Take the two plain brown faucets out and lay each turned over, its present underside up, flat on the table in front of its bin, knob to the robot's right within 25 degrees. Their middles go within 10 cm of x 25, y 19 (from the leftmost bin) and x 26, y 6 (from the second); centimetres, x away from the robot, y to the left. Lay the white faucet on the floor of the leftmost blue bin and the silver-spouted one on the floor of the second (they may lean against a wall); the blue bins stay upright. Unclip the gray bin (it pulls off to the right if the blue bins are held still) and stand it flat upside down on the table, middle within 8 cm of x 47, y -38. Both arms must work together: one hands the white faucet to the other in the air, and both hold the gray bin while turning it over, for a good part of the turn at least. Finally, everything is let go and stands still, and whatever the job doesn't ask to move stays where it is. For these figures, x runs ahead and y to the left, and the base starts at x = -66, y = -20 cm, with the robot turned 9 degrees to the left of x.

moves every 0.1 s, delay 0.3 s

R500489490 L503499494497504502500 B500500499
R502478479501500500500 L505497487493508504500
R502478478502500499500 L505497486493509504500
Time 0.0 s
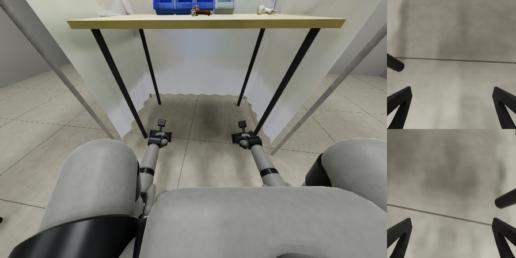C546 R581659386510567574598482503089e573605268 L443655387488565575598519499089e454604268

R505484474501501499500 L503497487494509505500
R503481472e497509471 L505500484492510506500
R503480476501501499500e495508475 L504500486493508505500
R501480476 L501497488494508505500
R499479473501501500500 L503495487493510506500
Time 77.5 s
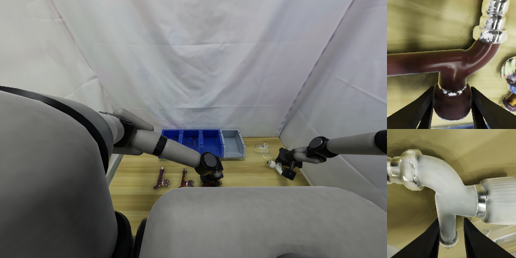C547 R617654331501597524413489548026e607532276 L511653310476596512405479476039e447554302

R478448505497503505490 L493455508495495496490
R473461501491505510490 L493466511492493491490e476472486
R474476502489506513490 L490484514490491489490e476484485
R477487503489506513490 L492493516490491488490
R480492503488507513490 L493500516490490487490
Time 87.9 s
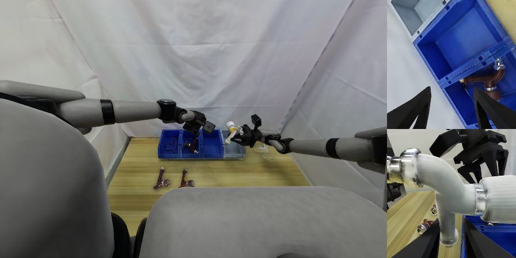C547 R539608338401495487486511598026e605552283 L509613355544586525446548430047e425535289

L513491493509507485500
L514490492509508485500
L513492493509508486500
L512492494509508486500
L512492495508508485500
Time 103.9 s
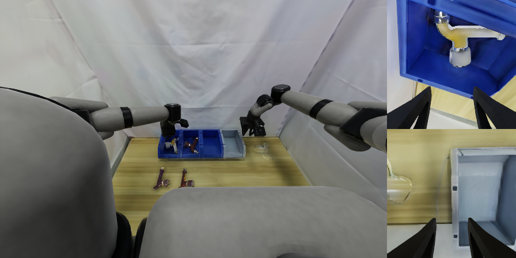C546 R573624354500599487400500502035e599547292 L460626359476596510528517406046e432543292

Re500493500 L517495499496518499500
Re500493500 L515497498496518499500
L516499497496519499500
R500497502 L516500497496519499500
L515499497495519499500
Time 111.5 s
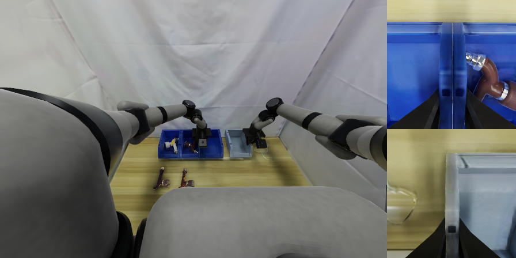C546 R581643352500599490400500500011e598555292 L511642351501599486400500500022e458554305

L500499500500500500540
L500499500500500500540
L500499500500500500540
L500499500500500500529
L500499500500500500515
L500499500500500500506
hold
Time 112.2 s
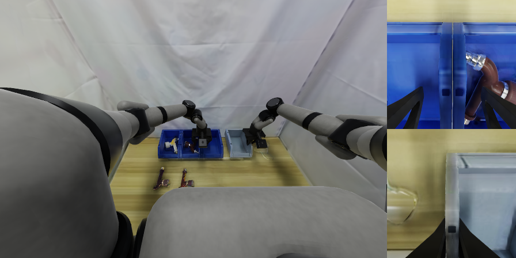C546 R581643352500599489400500500011e598555292 L511642351500599486400500500067e458553305

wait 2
R501480492 L500484499
R502461484 L500469499
R499454488502503500490 L499467495500496496500
R494455498505507500490 L495475490500492493500
R490465496504506501490 L492485484499492492500
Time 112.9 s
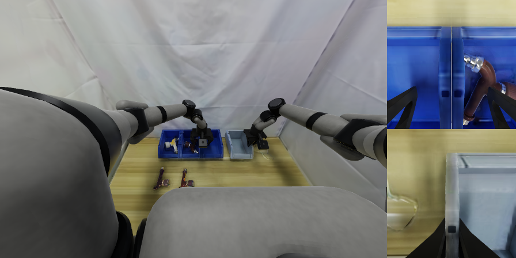C546 R581640347498599486400498499011e600552290 L511639350500599485400500500077e456552305

R482472493502508502490 L492491482499491491500
R477474494502511503490 L494492481499489489500
R475475496503510504490 L495493482499490489500
R476474497503510503490 L493495482499490490500
R476474495502512503490 L495494479499489489500
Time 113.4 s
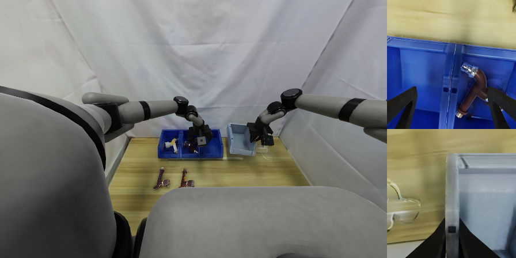C546 R575624342494599489401495512011e608536282 L509630343513598485401512489077e443545299

R476477494502510503490 L496495479499490489500
R476477495502510503490 L495496480498490489500
R474476494502511504490 L496495480497489488500
R475477494502510504490 L496496482497490490500
R476476494502510503490 L496496484496490490500
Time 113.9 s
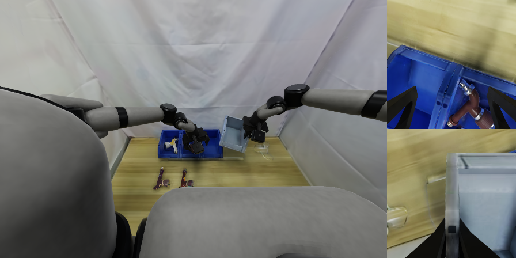C546 R563612340486599495406488531011e610527276 L507627334532594488408528473077e430541290

R475476493502512503490 L499494484496489489500
R475477493502510504490 L499495485496490490500
R486486496502505502490 L499495485494489489500
R497495499 L499494486492487486500
L500494486490486486500
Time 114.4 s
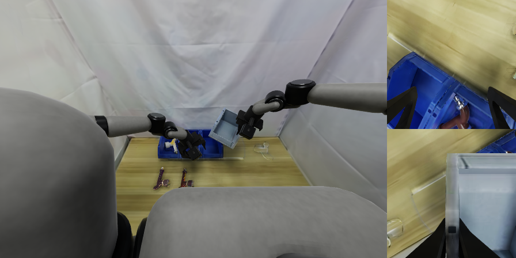C546 R550602336479598501415481548011e611521270 L505625325549587490419540457077e422539281

R498498500 L500495487490487487500
R497498500 L504493490489488486500
R497498500 L504493492488488486500
R497498500 L504494496488488487500
R498499500 L502495499487488488500
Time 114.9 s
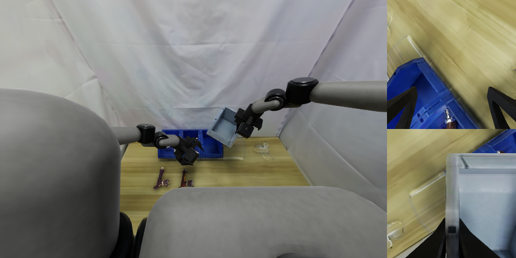C546 R549600336478598503416480551011e611519269 L505623319568573491440547435077e418539275

L503494501487489488500
L504493504487489488500
L504494505487489488500
L504495504486490488500
L505495503486491488500
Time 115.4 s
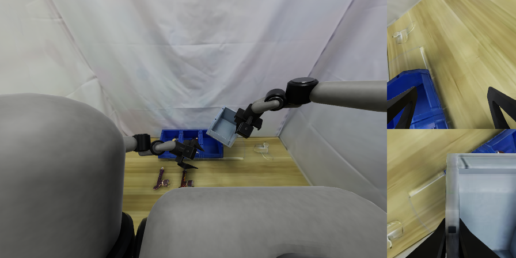C546 R548600336478597503416479551011e611519269 L508620315583554489463540416077e417543273

L505496503486491488500
L506495503486491488500
L506495503486491488500
L506494503486491489500
L505495503486491489500
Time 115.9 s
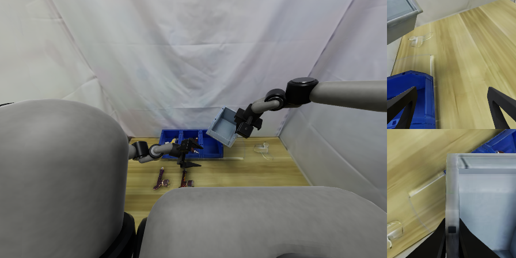C546 R548600336478597503416479551011e611519269 L509618317594534494486522403077e416548272

L506495503485491488500e499515494
L506495502485491488500
L506495501485491488500
L505495502486491488500
L505496502486491488500
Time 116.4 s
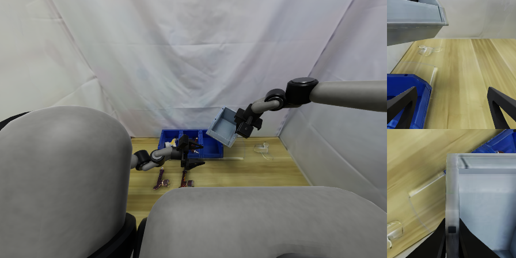C546 R548600336478597503416479551011e611519269 L512616319599514504504498400077e416554270

L506495501485492488500
L507494500485492488500
L507494501486491488500
L506495501485491488500
L506495502485491488500
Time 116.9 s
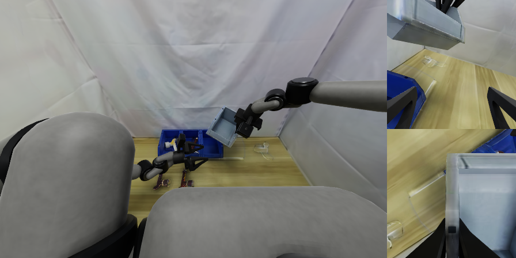C546 R548600336478597503416479551011e611519269 L514614321598497518517472406077e417560267

L505496503485491489500
L506496502485490489500
L505497503485490489500
L505497503485490488500
L504497504485490488500
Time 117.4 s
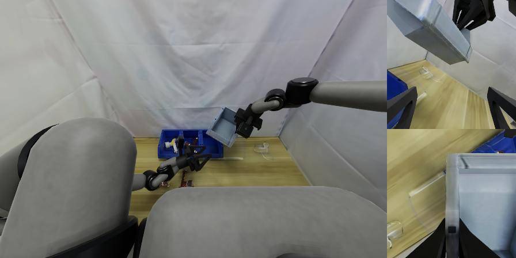C546 R548600336478597503416479551011e611519269 L517611321592484535521446419077e417565265

L505497503484490489500
L503499503490494494500
L501500502496497498500
L499501502
L498501502
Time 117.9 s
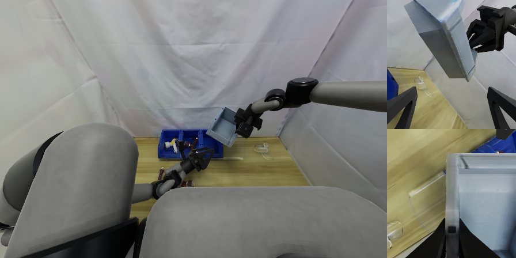C546 R548600336478597503416479551011e611519269 L519609322582477552519425437077e418569262

L498502502
L499502502
L499501502
hold
hold
hold
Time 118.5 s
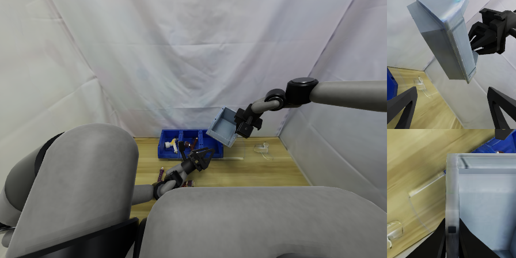C546 R548600336478597503416479551011e611519269 L519610322581478554519423439077e419570262

L502498501494496495500
L503496502489493491500
L506494500486492488500
L506495501486492488500
L506496502486492489500
L507496502486492489500
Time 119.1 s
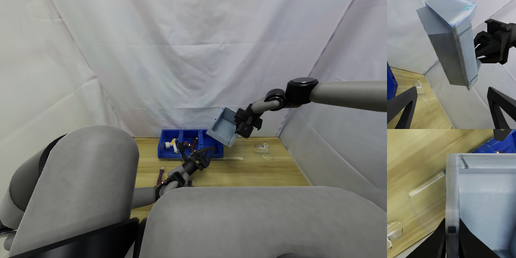C546 R548600336478597503416479551011e611519269 L519609323575478562517416449077e419572260

L512493509491495492500
L516493515496498496500
L516493517499499498500
L513493516
L508495509500500499500
